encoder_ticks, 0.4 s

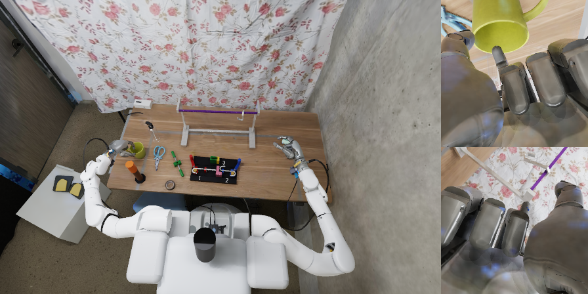R joints -113 -58 44 -126 49 -4 1, 488 -317 348, 42 86 -28, -82 49 30, 43, tips -65 -135 237, -61 -188 238, -29 -143 139, -8 -144 135, 11 -149 126. L joints 62 64 -9 -61 23 -40 -13, 511 538 129, 16 -22 -96, 96 26 10, 27, tips -64 148 220, -63 185 221, -33 154 124, -12 156 120, 8 162 113. Camera -193 -43 1420, 51 2 -86, 5 -100 0
767,1384,2544,615,2603,2004,2060,43,-65,-135,237,-61,-188,238,-29,-143,139,-8,-144,135,11,-149,126,2754,2771,1941,1351,2306,1595,1900,27,-64,148,220,-63,185,221,-33,154,124,-12,156,120,8,162,113

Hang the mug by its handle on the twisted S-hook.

767,1384,2544,615,2603,2004,2060,45,-65,-135,237,-61,-187,238,-29,-143,139,-8,-144,134,11,-149,126,2745,2751,1958,1351,2325,1608,1913,30,-64,149,220,-63,184,221,-33,154,124,-12,156,120,8,162,113
